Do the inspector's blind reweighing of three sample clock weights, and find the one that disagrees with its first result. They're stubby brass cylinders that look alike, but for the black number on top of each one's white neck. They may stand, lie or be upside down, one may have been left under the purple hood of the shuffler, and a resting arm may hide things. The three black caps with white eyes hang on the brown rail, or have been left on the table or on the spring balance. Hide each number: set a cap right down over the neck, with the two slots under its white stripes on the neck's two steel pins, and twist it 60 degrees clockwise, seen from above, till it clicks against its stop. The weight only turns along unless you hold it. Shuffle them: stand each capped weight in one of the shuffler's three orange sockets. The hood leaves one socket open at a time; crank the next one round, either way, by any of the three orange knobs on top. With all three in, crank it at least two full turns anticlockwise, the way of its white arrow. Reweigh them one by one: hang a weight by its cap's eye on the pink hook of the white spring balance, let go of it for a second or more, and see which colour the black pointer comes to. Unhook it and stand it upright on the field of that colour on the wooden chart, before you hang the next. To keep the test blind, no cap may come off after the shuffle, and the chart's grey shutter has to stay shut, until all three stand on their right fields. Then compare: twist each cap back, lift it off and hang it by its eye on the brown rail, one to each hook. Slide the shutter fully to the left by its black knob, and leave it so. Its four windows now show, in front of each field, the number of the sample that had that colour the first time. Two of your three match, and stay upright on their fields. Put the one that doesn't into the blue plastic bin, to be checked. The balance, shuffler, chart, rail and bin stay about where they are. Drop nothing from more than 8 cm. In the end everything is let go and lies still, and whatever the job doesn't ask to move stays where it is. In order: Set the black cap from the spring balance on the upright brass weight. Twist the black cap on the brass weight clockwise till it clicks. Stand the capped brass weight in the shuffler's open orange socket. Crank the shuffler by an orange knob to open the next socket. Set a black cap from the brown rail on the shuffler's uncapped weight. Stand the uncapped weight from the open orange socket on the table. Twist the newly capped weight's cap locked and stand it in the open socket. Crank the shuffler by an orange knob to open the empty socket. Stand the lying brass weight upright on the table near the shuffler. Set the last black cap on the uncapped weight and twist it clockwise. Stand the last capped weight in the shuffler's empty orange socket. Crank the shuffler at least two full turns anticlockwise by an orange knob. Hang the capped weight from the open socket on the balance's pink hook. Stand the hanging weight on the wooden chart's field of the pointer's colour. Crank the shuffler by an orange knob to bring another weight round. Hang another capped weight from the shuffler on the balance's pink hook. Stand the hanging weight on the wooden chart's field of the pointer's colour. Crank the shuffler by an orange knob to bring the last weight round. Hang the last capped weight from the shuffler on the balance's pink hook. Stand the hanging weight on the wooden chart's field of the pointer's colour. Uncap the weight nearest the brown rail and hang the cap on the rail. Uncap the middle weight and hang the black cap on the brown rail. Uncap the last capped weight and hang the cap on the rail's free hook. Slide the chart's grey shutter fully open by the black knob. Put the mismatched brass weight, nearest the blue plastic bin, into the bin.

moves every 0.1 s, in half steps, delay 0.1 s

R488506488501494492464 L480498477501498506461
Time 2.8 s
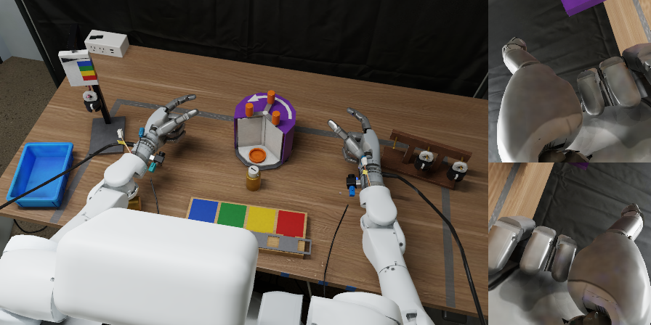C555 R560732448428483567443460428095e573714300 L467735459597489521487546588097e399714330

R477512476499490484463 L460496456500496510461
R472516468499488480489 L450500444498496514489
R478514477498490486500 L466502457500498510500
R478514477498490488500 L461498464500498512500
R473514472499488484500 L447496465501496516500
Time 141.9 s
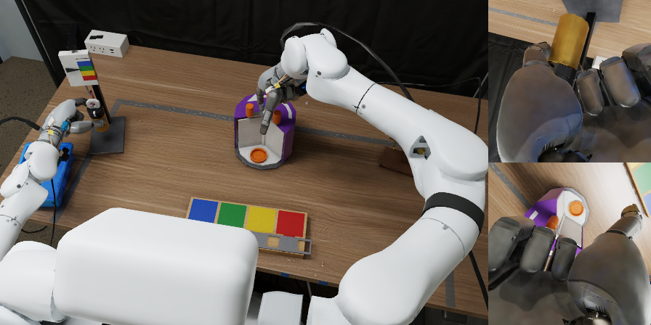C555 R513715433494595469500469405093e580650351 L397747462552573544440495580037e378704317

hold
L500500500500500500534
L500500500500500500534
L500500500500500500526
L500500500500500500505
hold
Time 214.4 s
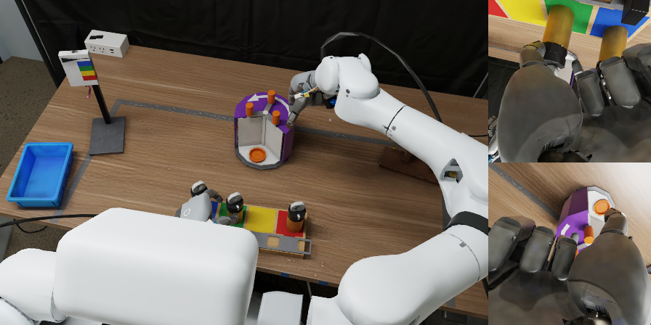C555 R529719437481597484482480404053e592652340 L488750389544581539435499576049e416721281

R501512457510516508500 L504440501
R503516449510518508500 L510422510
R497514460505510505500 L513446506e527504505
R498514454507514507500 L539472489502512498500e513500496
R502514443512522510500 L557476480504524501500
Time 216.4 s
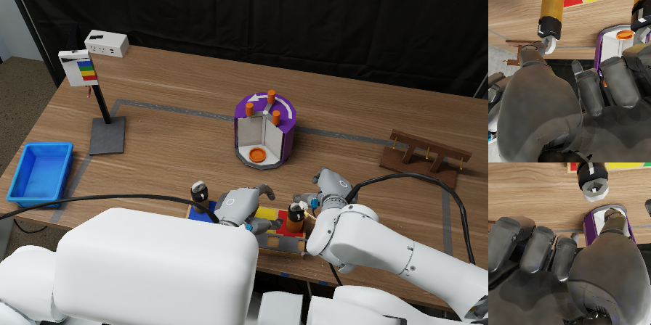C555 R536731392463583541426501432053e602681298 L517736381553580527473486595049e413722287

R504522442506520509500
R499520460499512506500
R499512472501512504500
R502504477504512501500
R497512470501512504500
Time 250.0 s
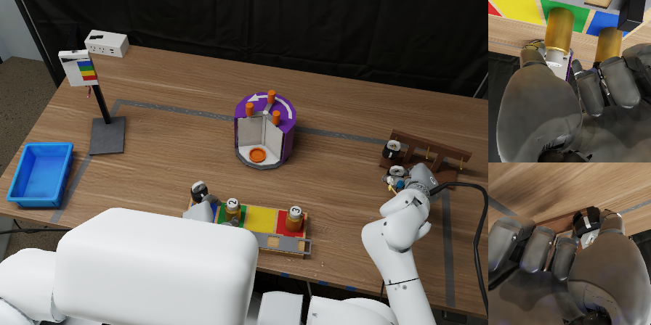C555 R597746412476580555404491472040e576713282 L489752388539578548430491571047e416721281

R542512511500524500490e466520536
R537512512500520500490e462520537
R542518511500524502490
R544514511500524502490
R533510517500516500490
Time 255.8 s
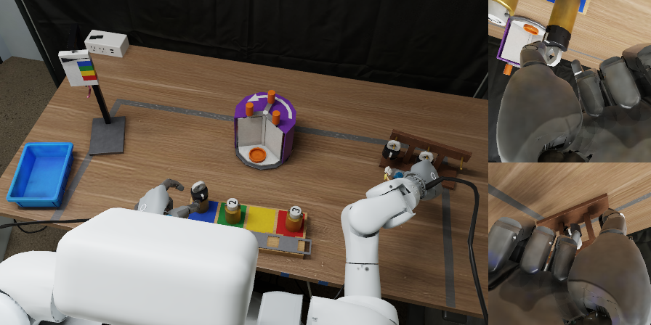C555 R598743414488582556401494486048e553723293 L466745394547574548429499570048e402713270

R448502493498490498500 L494548511
R450498494500488498500e473506484 L495518505
R437496491498486498500e470506479
R423500489498484500500
R450498494500490498500
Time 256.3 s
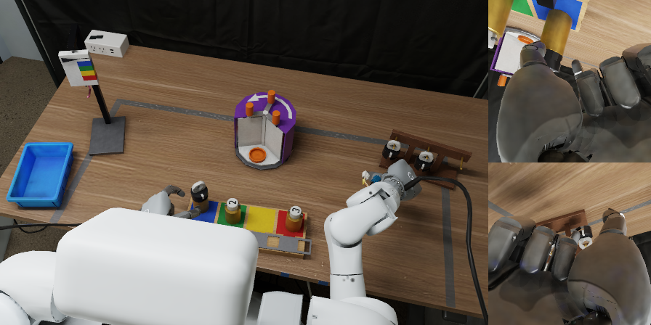C555 R582743412483583553403496475048e549724288 L465753396546574548429499570048e404714270

R448498493498490498500
R435496491498486498500
R421498491498482498500
R450500494498490498500e481502487
R450498494498490498500e480502489
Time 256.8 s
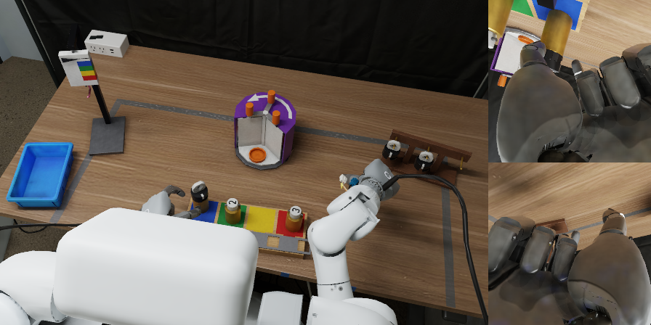C555 R568742410479584550406497465048e547725284 L465753396546574548429499570048e404714270

R435498491498486498500
R421498489498482498500
R448498493500488500500
R448498495500490498500
R438496493497486496500
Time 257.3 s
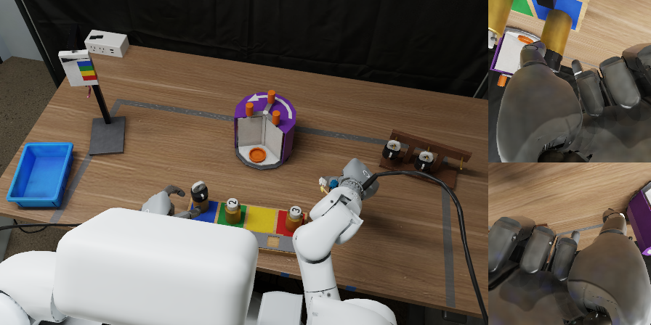C555 R555741408475585547410498456048e544725282 L465753396546574548429499570048e404714270

R419498490498482498500
R450498492500490500500
R448498493498490500500
R436494493498486498500
R419494492498482498500
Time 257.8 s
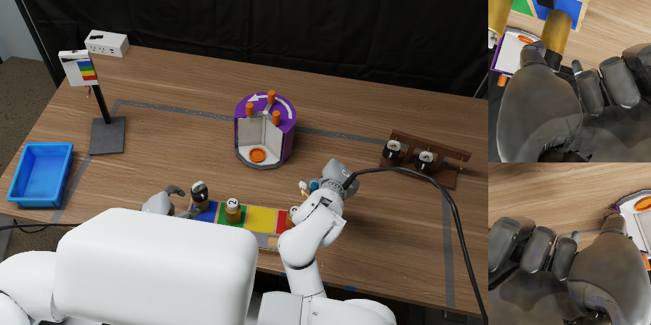C555 R541740406472586543415499447048e542725281 L465753396546574548429499570048e404714270

R448496495500488498500
R448496495500488498500
R436494493500486498500
R421494491498484498500
R448494495498490500500
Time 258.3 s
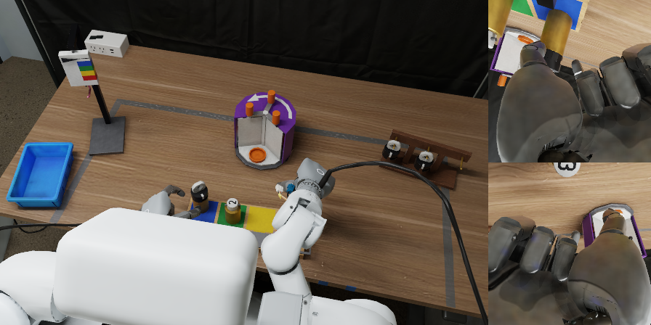C555 R526739404469587538422500437048e539725281 L465753396546574548429499570048e404714270

R449494497500488500500
R436496493500486498500
R421494491497484496500e470500501
R448498495498488498500
R448498495498488500500
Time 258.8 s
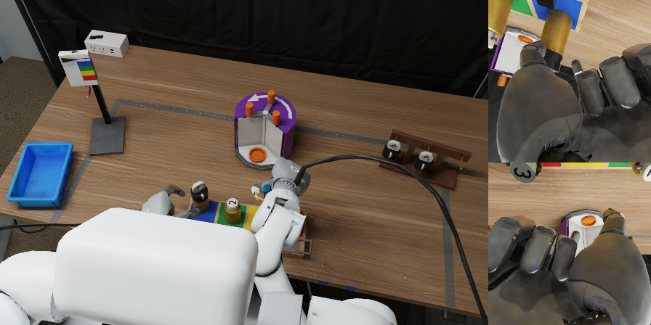C555 R511738403466588533429500429048e535725282 L465753396546574548429499570048e404714270

R440496492498488498500
R421494491497484496500
R448498495500488498500
R448498495500488498500e473498495
R438496493498486498500e462496494
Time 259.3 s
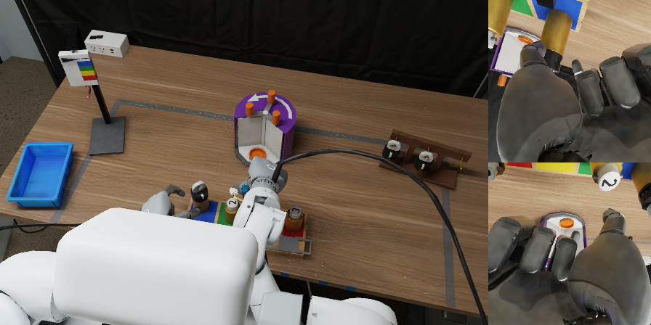C555 R498737401465589529437500422048e531725283 L465753396546574548429499570048e404714270

R427498488498486498500
R452500490498490498500
R458500491498490498500
R463498496500492498500
R463498496500492498500e475494496
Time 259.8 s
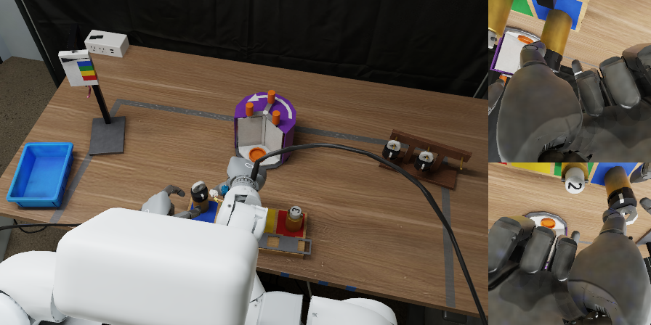C555 R485736400464590524445500417048e525724283 L465753396546574548429499570048e404714270

R469498495500494500500e474494492
R475500494498496500500
R481502495
R481500497500496498500
R484500499500494498500
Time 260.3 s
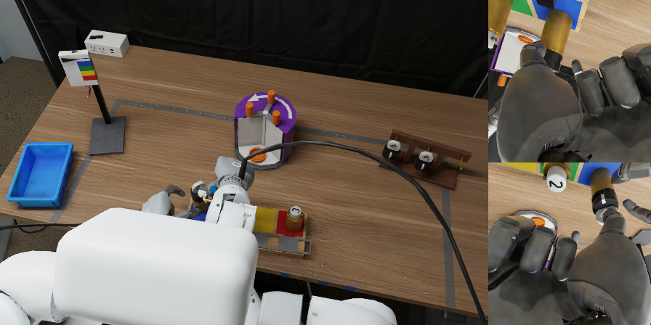C555 R479735399463590522448500415048e521723283 L465753396546574548429499570048e404714270

R484500499
R483500497e487496496
R487500498e487496496
R493500497
hold
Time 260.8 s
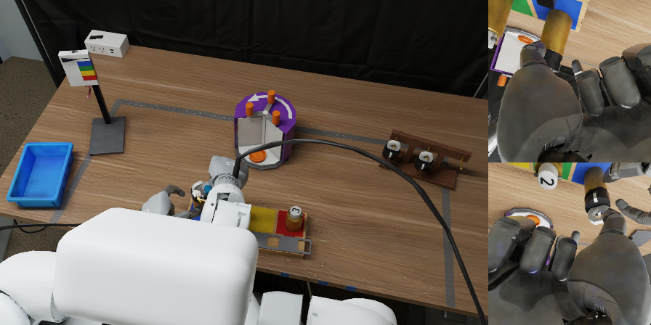C555 R476735399463590522450500413048e519723283 L465753396546574548429499570048e404714270

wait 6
R490526504 L510516510
R483544507 L517528517
R483550505 L521530517
R489540504 L519524513
R494524501 L512514508
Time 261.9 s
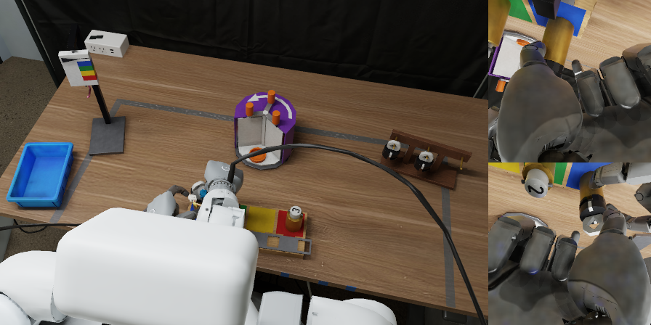C555 R473742400463590522450500413048e519723282 L467758399546574549428499570048e407716273

R494520501e511504506 L509510507
R493518505e514504510 L509510507
R495518507 L511512506
R497514505 L509512507
R496514503 L509510507
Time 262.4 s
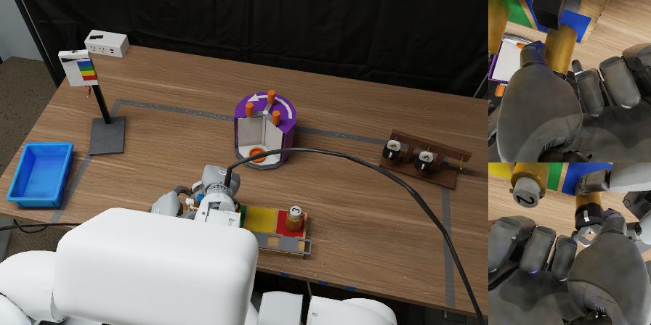C555 R471747401463590521450500413048e520723283 L469761401546574549428499570048e409718275

R494514503 L509510507
R494514503 L509510505
R496510503 L509508503
R498504502e509502507 L506504501
Re509502507
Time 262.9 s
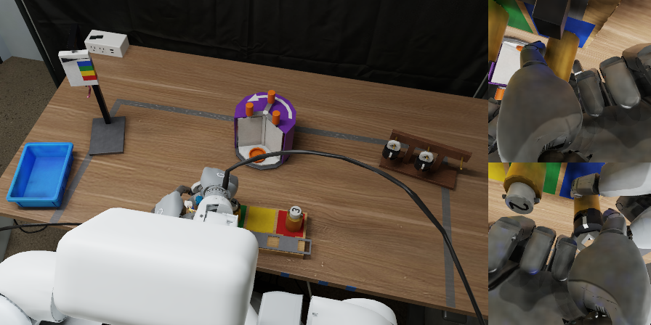C555 R470750401463591521450500413048e520723283 L471763402546574548428499570048e410718276

hold
hold
hold
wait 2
R500500500500498500460 L500500500500500498460
R500500500500498500460 L500500500500500498460
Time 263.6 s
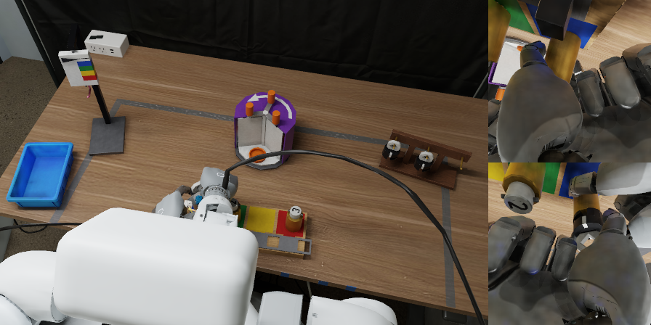C555 R470750401463591521450500413044e521723284 L471763402546574548429499570043e410718276

R502502500500500500464 L496500501500500500466
R500502500500500500464 L498498500500500500466
R500500500500500500464 L498500500500500500466
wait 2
R502500500500484500490 L498500500500516500490
R502500502500468500490 L498500500500532500490
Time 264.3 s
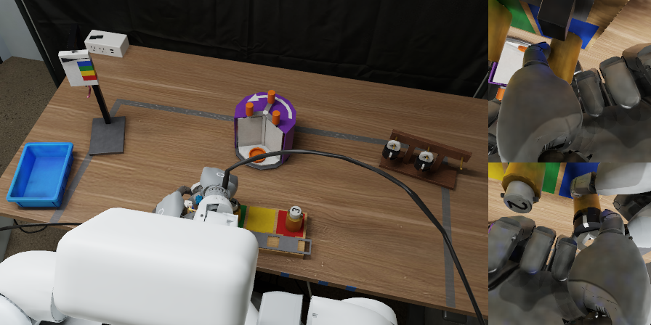C555 R470750401463590521452500412040e523724285 L471763402548574547430500572037e408718277

R504500501500460500490 L494498501500538502490
R504498501500460500490 L494498501500538502490
R504500501500462498490 L494498501500540502490
R505500503500462498490 L494500503502540502490
R505500503500462498490 L494500503502538502490
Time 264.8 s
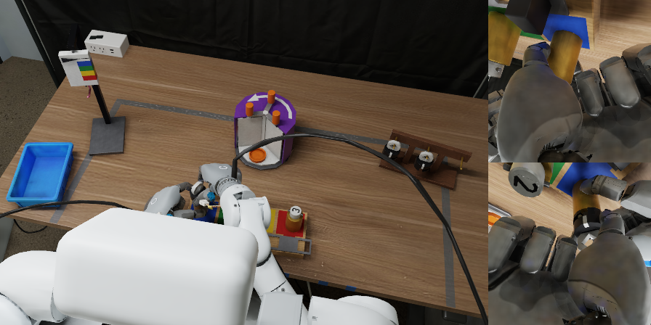C555 R470750401458590507485500401040e540725290 L471763401561574528458501591037e389712283

R507500505502462498490 L495500505502538502490
R507500505502478500490 L495500505502524502490
R505500503500494500490 L495500507500506502490
R502490502 L497500505
R502480500 L497500505
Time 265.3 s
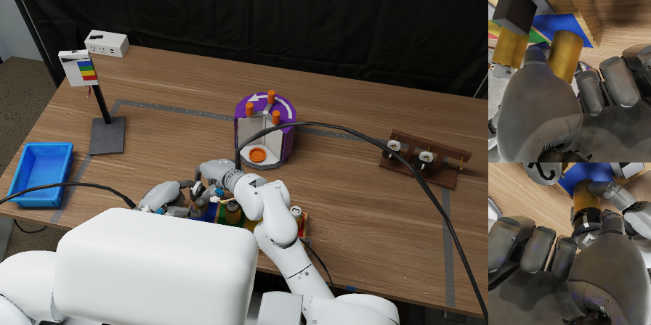C555 R470750401457590498505500400040e549723296 L471763401566574515478500597037e379706290

R502480502 L495500505
R498478502 L493502505
R496474501 L493504505
R496472503 L493506505
R494470503 L491508506
